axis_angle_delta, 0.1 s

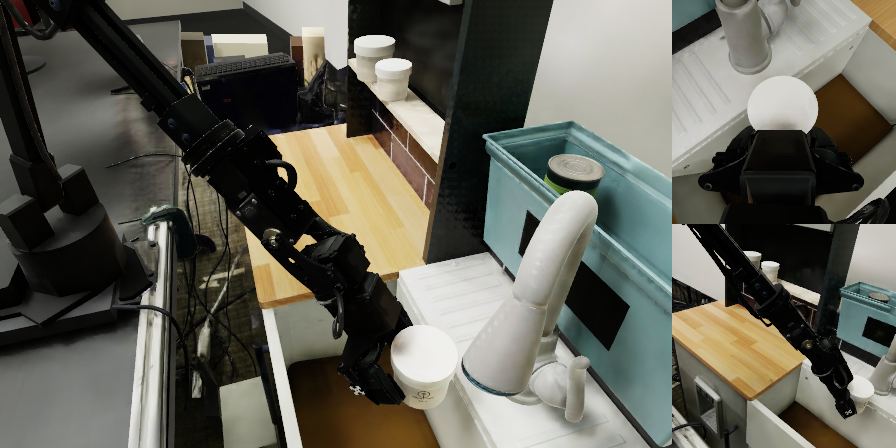R 297 -236 19, 45 -34 -82, -61 -79 -1, 43. Camera 198 -449 360, 19 77 -61, 96 -26 -4

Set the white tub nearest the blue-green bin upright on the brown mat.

position: -0.1 -3.7 -4.4; rotation: 0.05 0.12 -0.99 4.1; gripper: 0.0
